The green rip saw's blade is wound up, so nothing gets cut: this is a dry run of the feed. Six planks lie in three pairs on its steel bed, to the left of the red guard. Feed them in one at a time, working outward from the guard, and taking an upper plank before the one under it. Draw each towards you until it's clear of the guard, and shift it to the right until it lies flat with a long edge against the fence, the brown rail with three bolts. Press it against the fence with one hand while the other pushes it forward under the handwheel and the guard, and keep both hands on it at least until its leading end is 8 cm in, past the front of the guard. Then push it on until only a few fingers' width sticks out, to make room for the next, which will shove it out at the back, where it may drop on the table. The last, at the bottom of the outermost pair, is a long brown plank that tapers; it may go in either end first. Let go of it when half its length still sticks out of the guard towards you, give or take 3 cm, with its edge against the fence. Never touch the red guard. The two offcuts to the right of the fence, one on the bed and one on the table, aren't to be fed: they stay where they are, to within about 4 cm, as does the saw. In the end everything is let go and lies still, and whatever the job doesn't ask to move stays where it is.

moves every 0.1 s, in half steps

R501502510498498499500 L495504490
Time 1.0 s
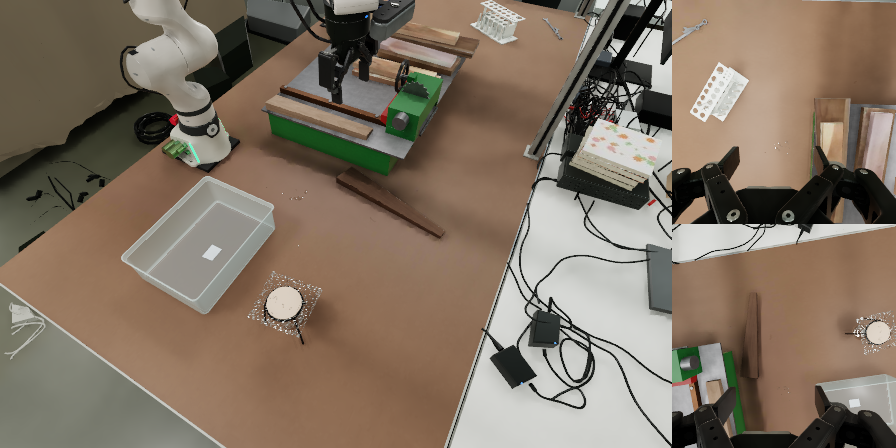C553 R508608410506600498440502420088e406551480 L644609648506600498456501410087e539555710

R501506522498494499500 L492510479501500503500
R502514553494486498500 L478524448505500508500
R504520580490478496500 L465536421507500511500
R501528621484468495500 L445552388508498517500
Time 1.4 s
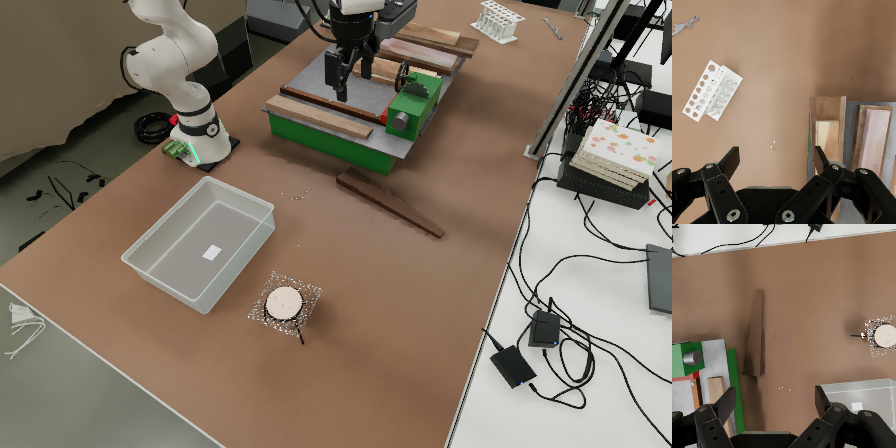C553 R510610417506600497445501416088e404551483 L641614642503600500454501411087e540556708

R496534649481460493500 L432558367512496522500
R489540668478456493500 L423562359513496525500
R480546674476454492500 L418564356513496525500
R478548673475452491500 L415562364511496524500
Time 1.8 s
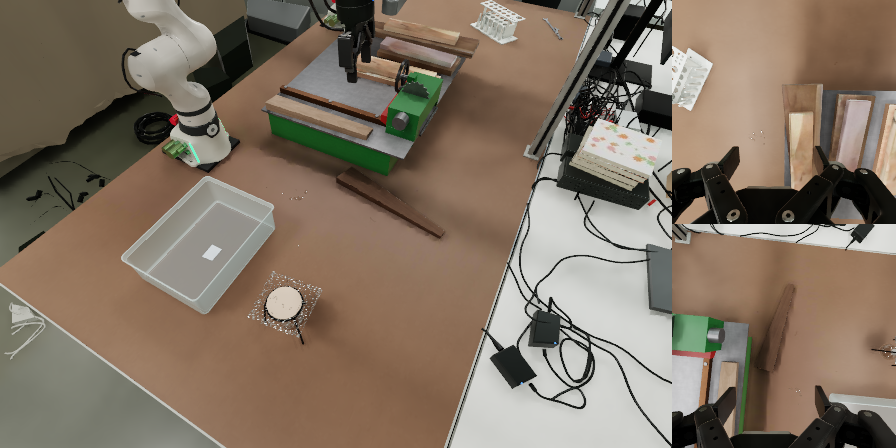C553 R514616443511599492465496406088e395549494 L628625622492600506454502411087e546560699

R477550668473452490500 L411560371511496524500
R478548663473452490500 L411554382505496515500
R480548660473452490500 L409550389501496506500
R478548654475450491500 L404546397498494499500
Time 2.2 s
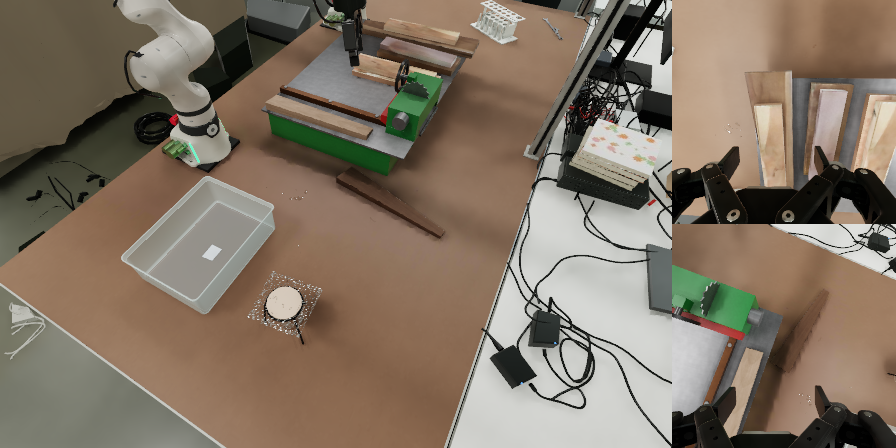C553 R513624471517597485489487401088e384550503 L614635604486598510454502411087e549564690

R477548649476450490500 L400546399494494494500
R469548639476452490460 L393552407493496493500
R462548632474452488460 L389558414493496493500
R453548624476450492460 L385558423494496491500
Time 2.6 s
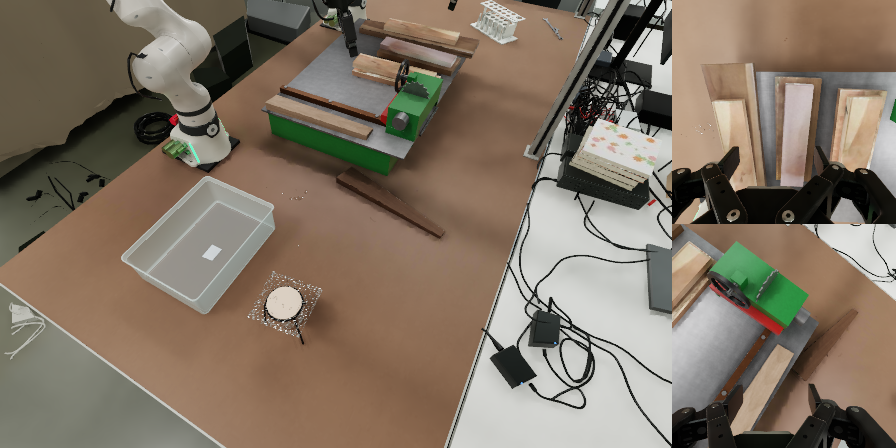C553 R511633496524595481513478403070e376552507 L598644589488599508454501411087e545565686

R444550619481450497460 L382558428494496491500
R435550610483450501460 L379556433493496489500
R428552606485450502460 L379554438493496489500
R420554601486448503460 L378552442494496487500
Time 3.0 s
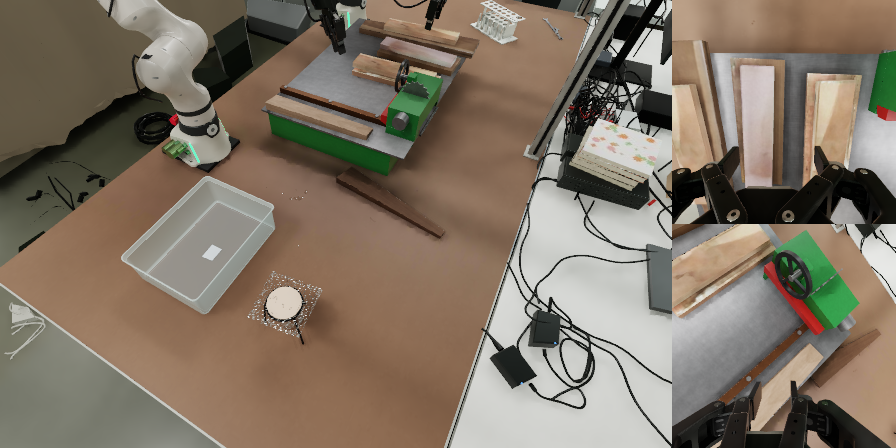C553 R501642515527594480538471412032e368554507 L579654576491599505454500411087e541565683

R410556597488448504464 L378552442494496487500
R403558595490448505473 L383552443494496487500
R399558593490450505483 L385552442494496487500
R399556590491450504493 L404548446496496488500
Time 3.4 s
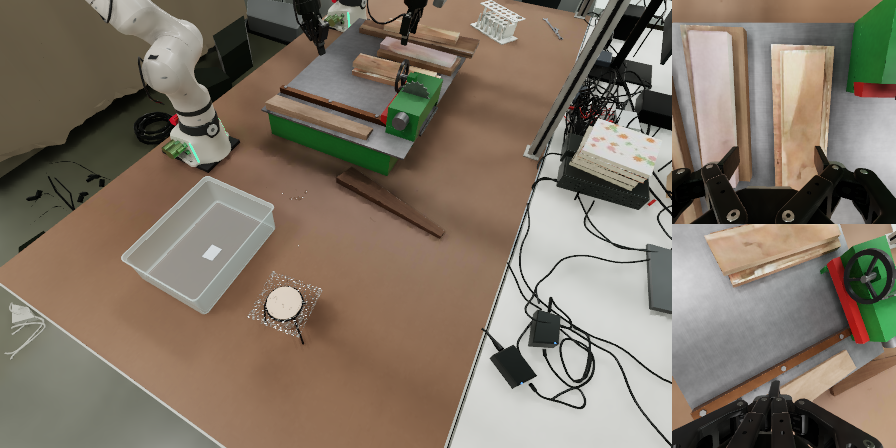C553 R487652531526595482561469427000e362555505 L559662568496600503455500411087e536565680

R399556590492450505500 L419544449495496490500
R408552582492454505500 L447532460495496492500
R417548575493456503500 L467522470496496495500
R434538560496464502500 L487510480496496495500
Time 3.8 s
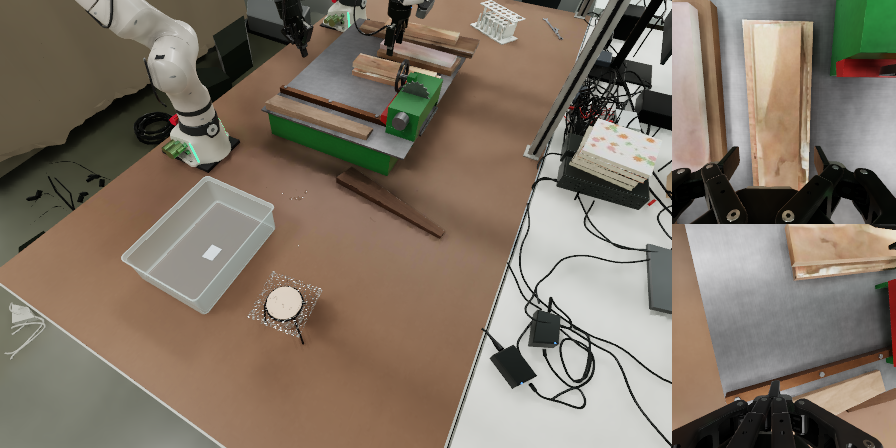C553 R473661545526595483577469445000e357556501 L549668563498600502455501411087e534567677

R446532551496470502500 L498502485496496495500
R463520536499478502500 L501498487
R476514527500484500500 L502496489
R488508516503490499500 L499496490
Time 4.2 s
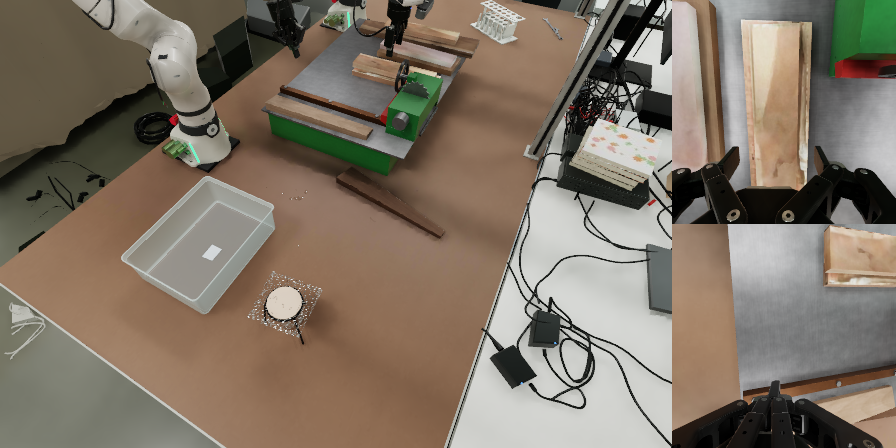C553 R467664550527595483583469454000e356557499 L549668563499600501456501410087e534567676

R494504510503494499500 L499498490
R497502508 L498498492
R498502506 L499498494
R498502506
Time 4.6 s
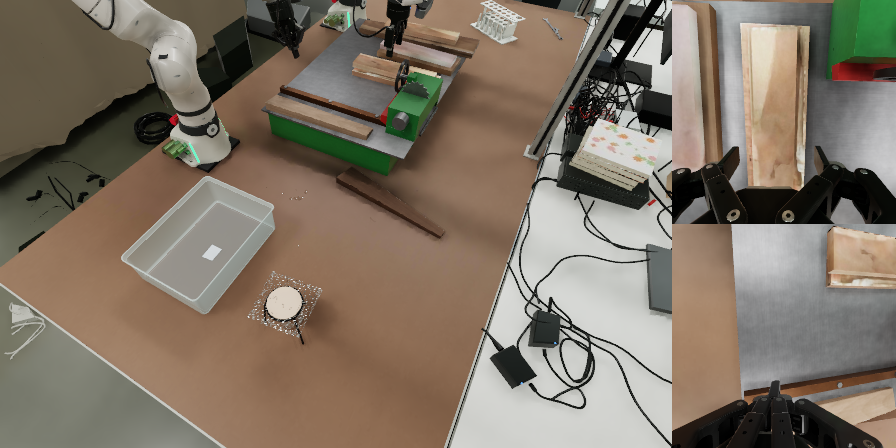C553 R467664550527595484583469455000e356557499 L549668562500600500456500410087e533567676

R498502506
R498500506
R498500503
hold
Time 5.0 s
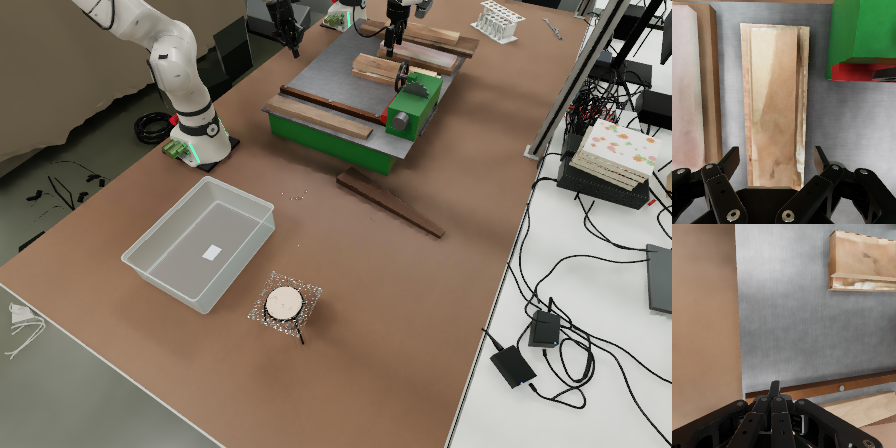C553 R466665551527595485584469455000e356557499 L549668562500600500456500410087e533567676

hold
hold
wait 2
L504512500
L510524504
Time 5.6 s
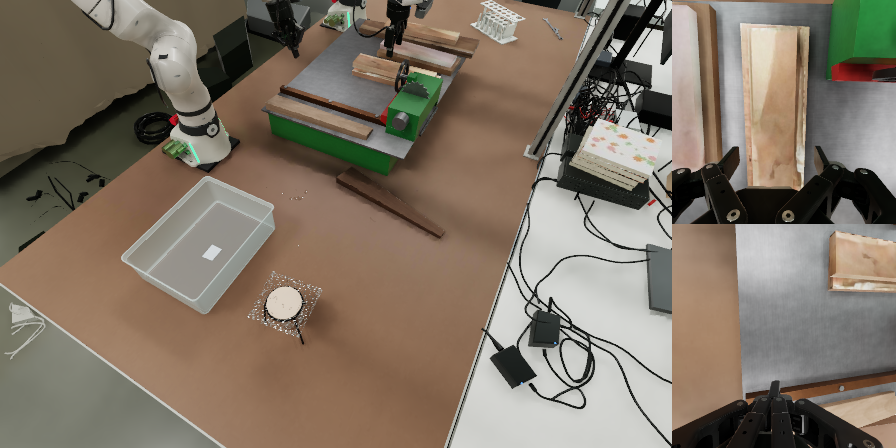C553 R466665551527595485584469455000e356557499 L549668561500600500456500410087e534567676

L517548506500502500500
L526570512500504500500
L523580512
L519580512
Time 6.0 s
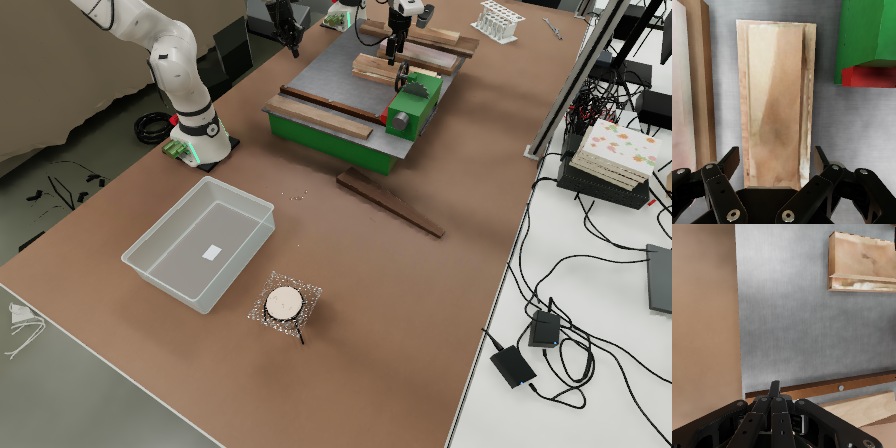C553 R466664551528595485584469455000e356557499 L552677562501600500457500410087e535569674

L512574510
L508566510
L506550509
L506536509
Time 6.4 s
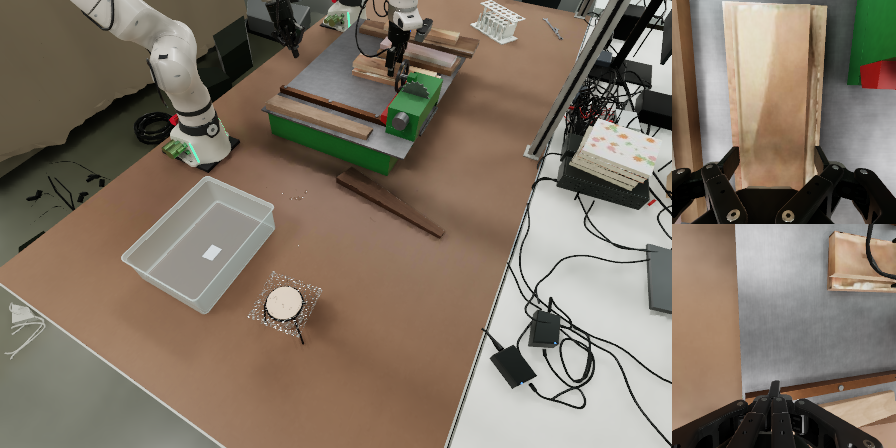C553 R466664551528595485584469455000e356557499 L552686562500600500456500410087e537572672

L505520508500504500460
L505508508500504500460
L505500508500502500460
L503498507500502500460
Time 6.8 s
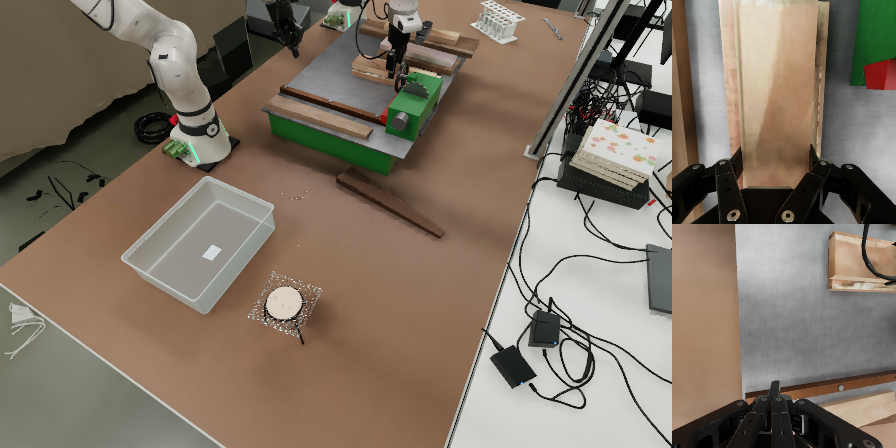C553 R466664551528595485584469455000e356557499 L552688562500600500456500410071e537572671

L504500509500502500460
L504498509500502500460
L501482510500502500460
L497466512
L494456513
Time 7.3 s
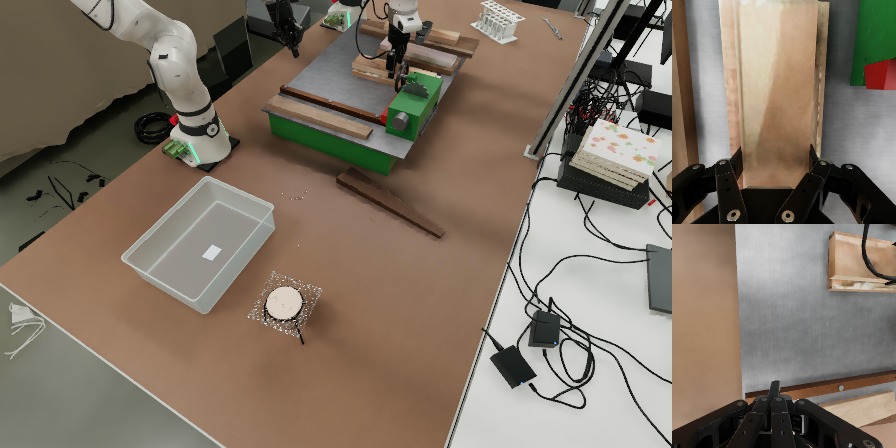C553 R466664551528595485584469455000e356557499 L552687562500600500456500410071e537572671

L493446515
L492452516
L491460518
L491470522
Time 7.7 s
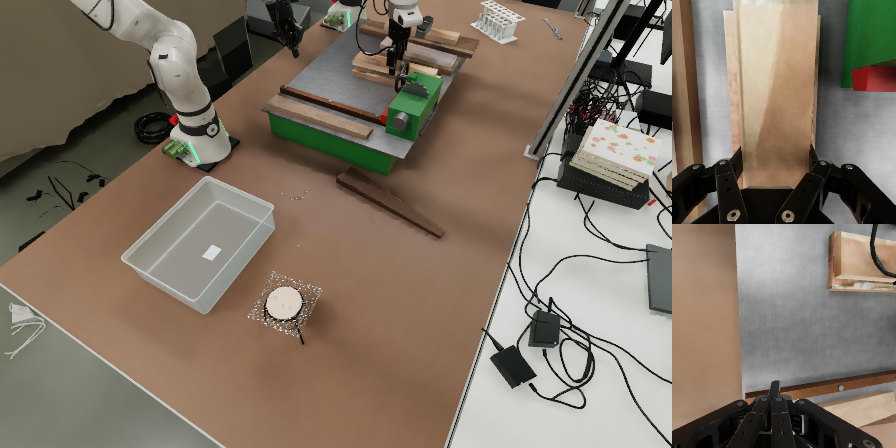C553 R466664551528595485584469455000e356557499 L552684561501600498456499410071e536571672

L491478522
L491480522
L491480522
L493480519
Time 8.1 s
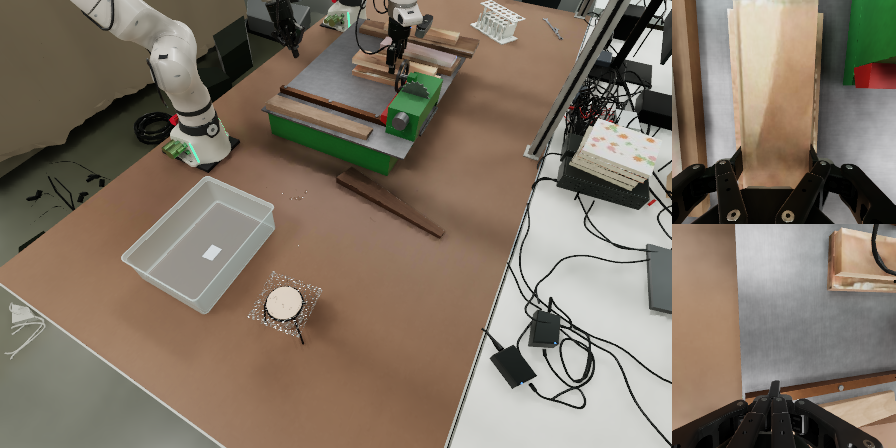C553 R466664551528595485584469455000e356557499 L552682562501600499456500410071e536570673

L493484515
L496490510
L498498506
hold
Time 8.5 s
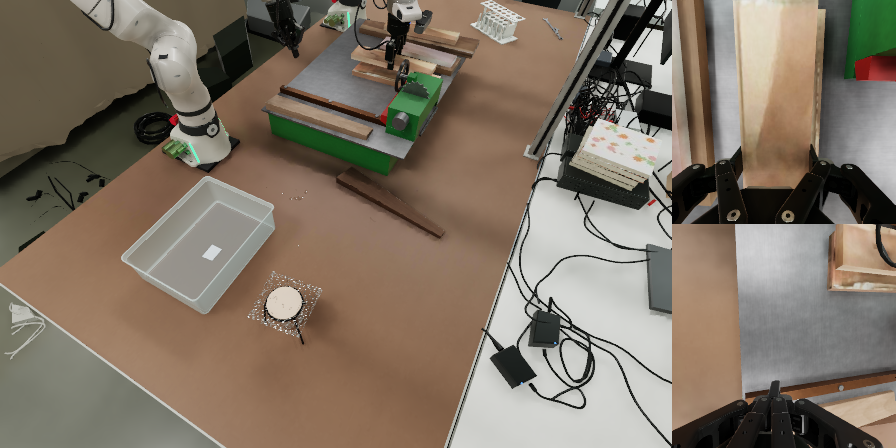C553 R466664551528595485584469455000e356557499 L551680564500600500455500410071e535569675

L503506499
L504504498
L503502495
L504502493
L504502493
L504502493
L504502493
L502502494
L500502493
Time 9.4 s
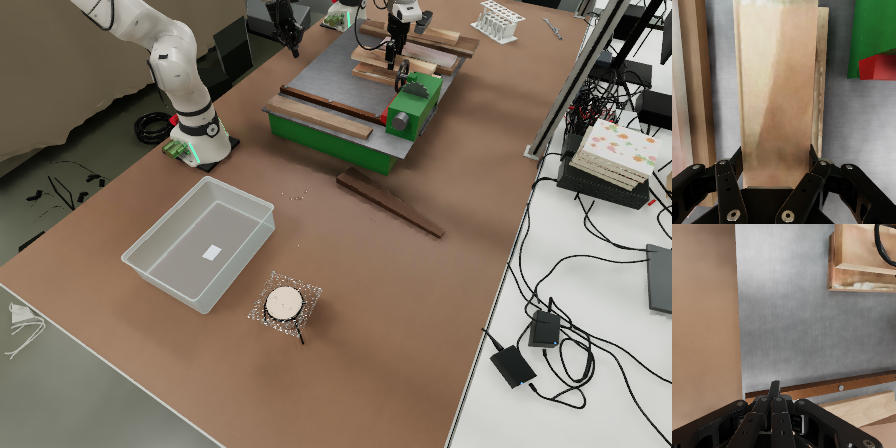C553 R466664551528595485584469455000e356557499 L551681565500600501455501411071e535569675

L500502493
L500502493
L500502493
L500502493
L500502493
L499502494
hold
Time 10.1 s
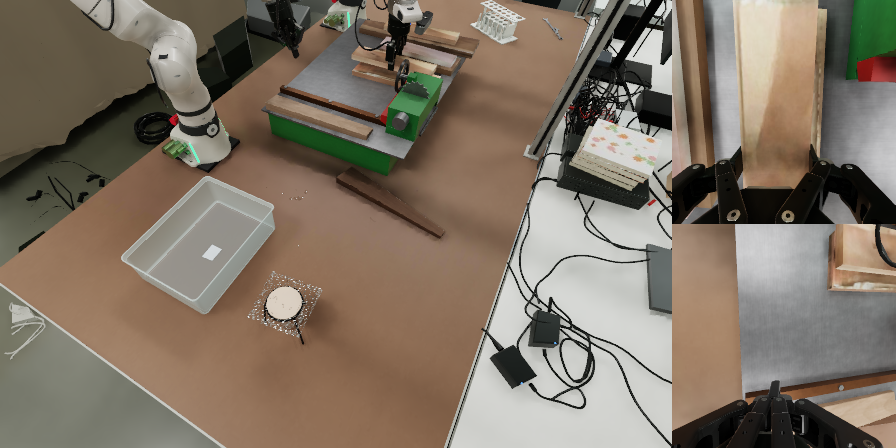C553 R466664551528595485584469455000e356557499 L552681564500600500455500411071e535569674

hold
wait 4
L491498506
L481498512
L452498527
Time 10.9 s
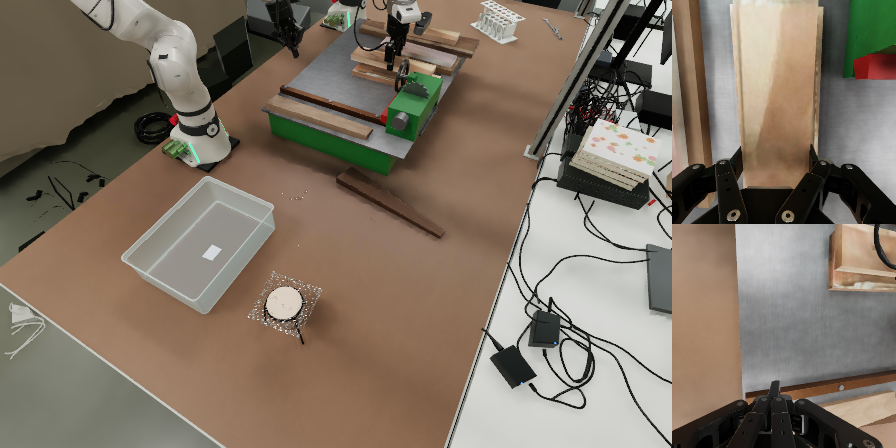C553 R466664551527595485584469455000e356557499 L550681563500600500455500411071e535569674

L426498543
L400498562
L385494577501498498490
L390490566
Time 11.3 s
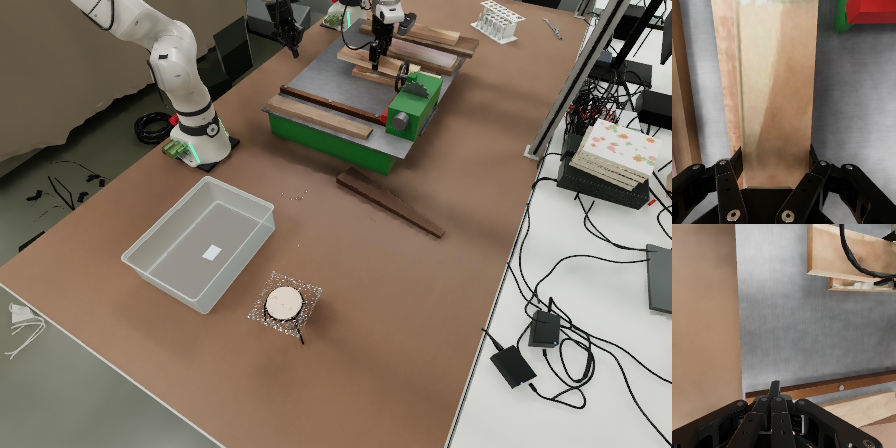C553 R466664551527595485584469455000e356557499 L536682567499600500452500412071e531567676

L403488550
L422490508499494497490
L437494472499494497490
L442498428499494497490
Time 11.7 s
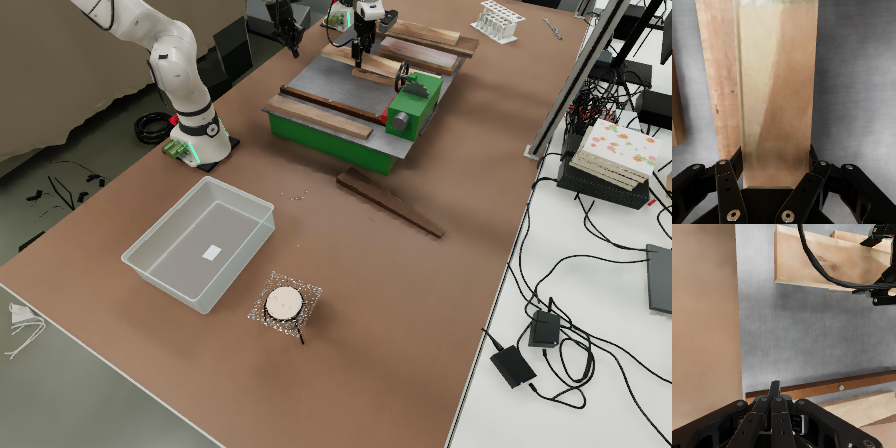C553 R466664551527595485584469455000e356557499 L522681567499600499452499412071e527566677

L439502391499494497490
R495510504 L442512378502494497490
R490520505 L448520380505494496490
R481542507 L460530394508494495490
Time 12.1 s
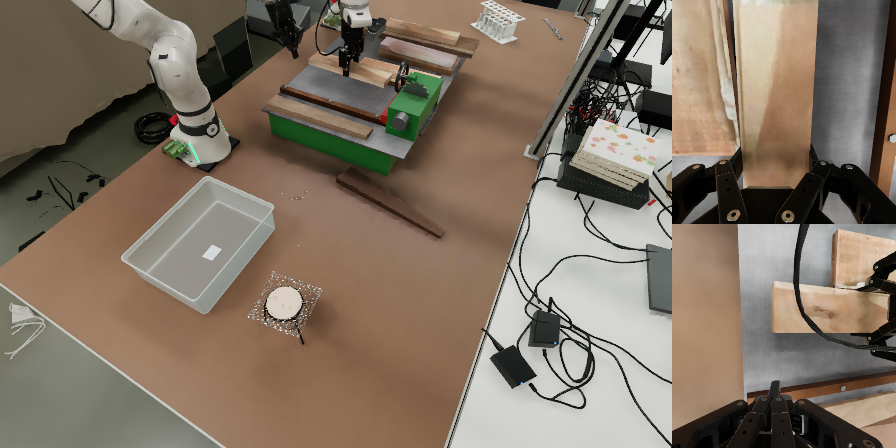C553 R465666551527595485584469456000e356557499 L511681551498600497452496412071e525574666

R477562507 L471536406508494495490
R482574505 L481540422506494494490
R488580504503504495500 L486540432506494494490
R497582501503506495500 L494534454504492493490
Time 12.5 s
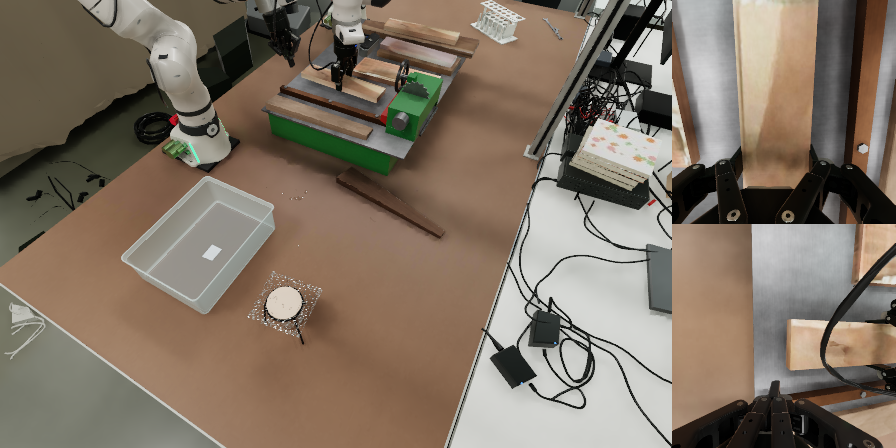C553 R461675553526595484585470457000e360556501 L505687540497600498452497413071e524585656

R504580498503504495500 L499526468504492493490
R510572495503504495500 L503520483504494493490
R513566494502502494500 L507514493504494493490
R512550496502502494500 L512514500505494492516
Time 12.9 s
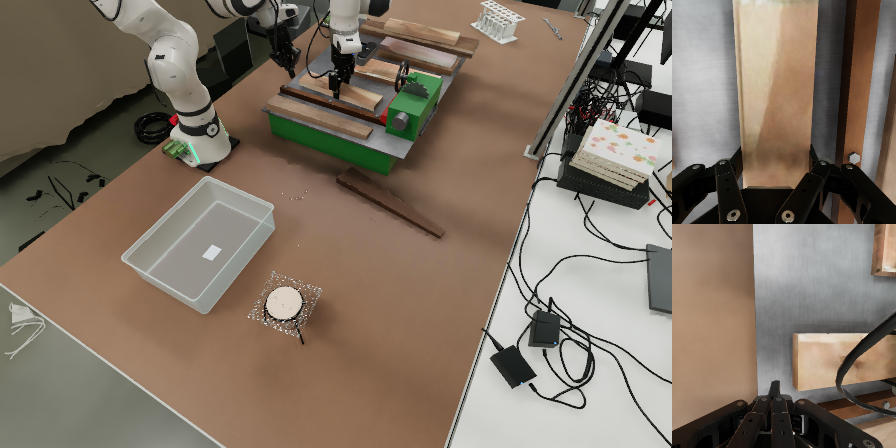C553 R461685552526595484584470456000e366554506 L504691536497600498452497412071e523590653

R511538497 L516514505505494492516
R510522499503502495500 L514506509495494497516
R510512499502502494500 L510500511486496503510
R510506499502502494500 L508496514472496511500
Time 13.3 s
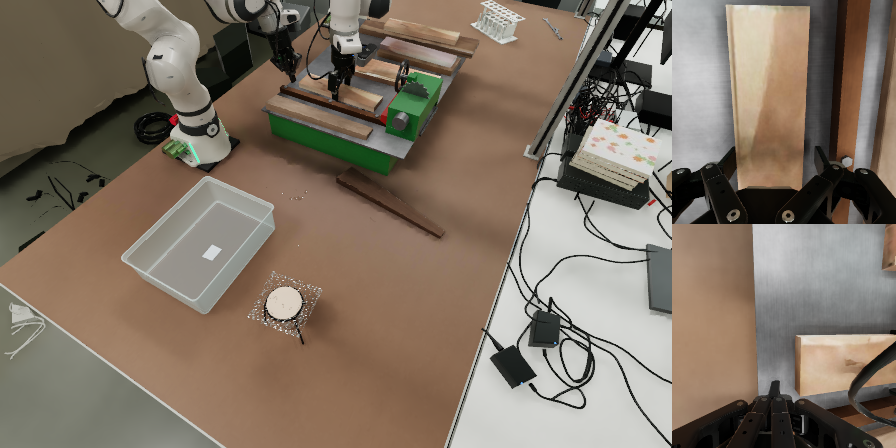C553 R461688552525596484584471455000e370553508 L504691533496600492453491412087e523590653

R510504499502500494500 L504490528465498518500
R510502499503500492500 L497488531467498519500
R510502499503500492500 L494488532472500515500
R507504497 L488492519481502512500
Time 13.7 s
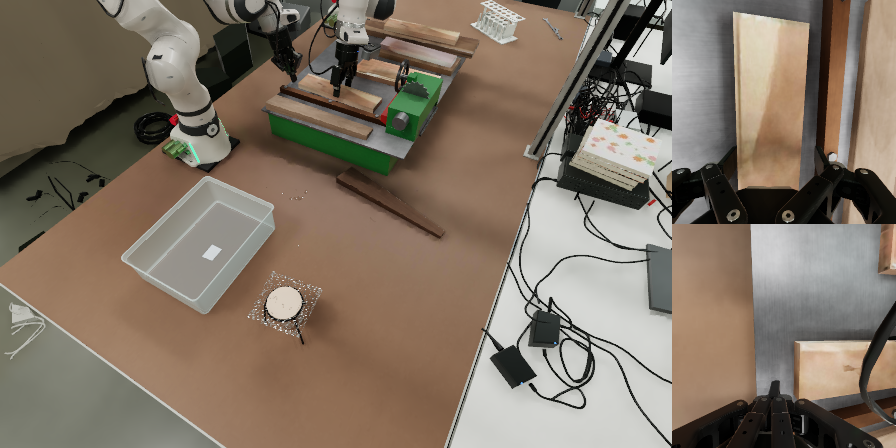C553 R462688553527595485584470455000e370553508 L504689531487596474455471415087e528583658

R503504495 L481494504487502509500
R500504496 L478496491490502508500
L475496480490500508500
L477500481491500506500
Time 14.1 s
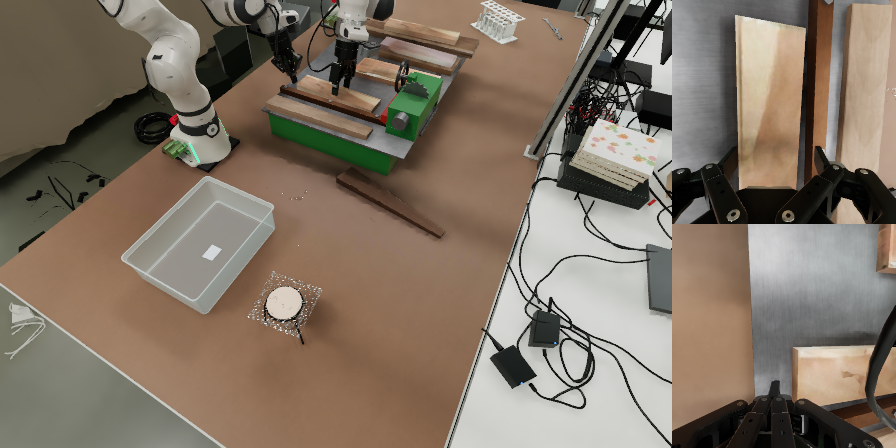C553 R462689552528595485583469455000e370553508 L502687529485594469456466417087e528582659

L480506483494500506500
L483510489
L485512493
L486512496
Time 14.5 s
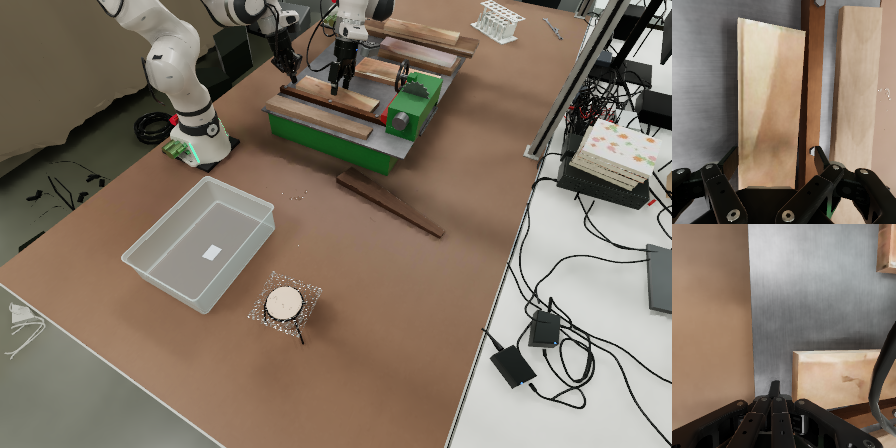C553 R462689552528595485583469455000e370553508 L501687528484593467456463418087e528583659

L486512496
L486512496
L488512497
L491510499
L496508500
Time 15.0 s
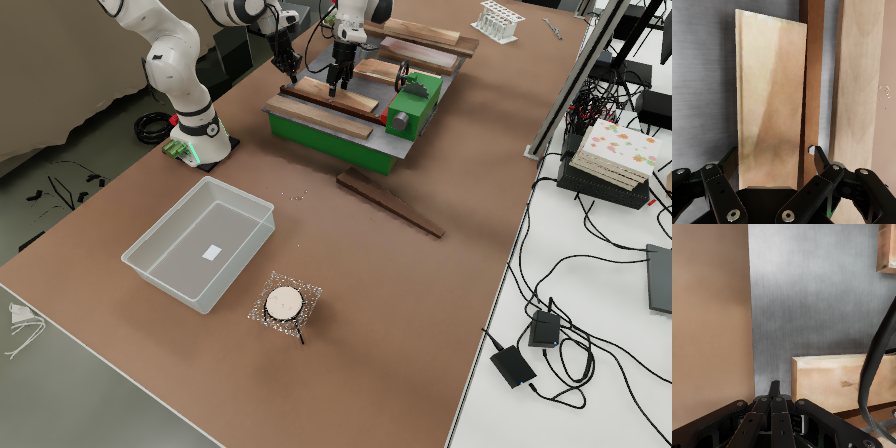C553 R462689552528595485583469455000e370553508 L500688527483593467457462418087e528584658

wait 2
L504496500
L504496500
L504496500
L504496500
L503496502
L503498502
L502498504
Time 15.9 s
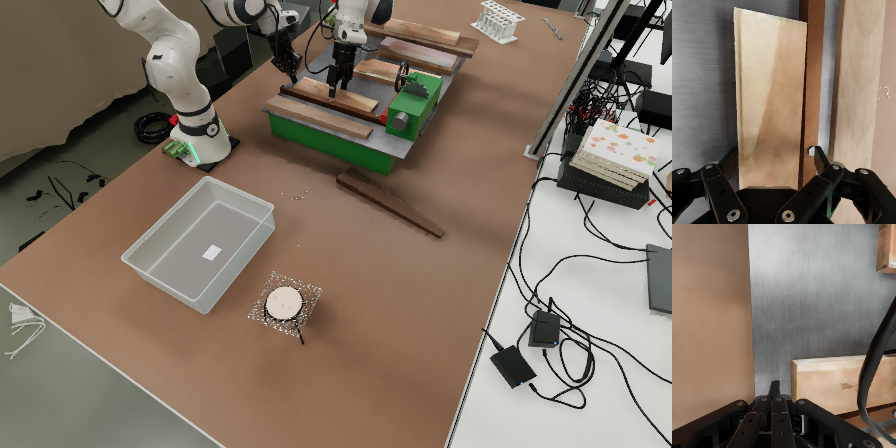C553 R462689552528595485583469455000e370553508 L500688527482593466457462418087e529584658

L502498504
L502498504
L502500504
L501500506
L501500506
L500500504
L500500504
L500500504
R507498497 L499500502
R513496491 L493500496
R524500484 L489498491
R532502480 L488498485
R539504475 L487500483
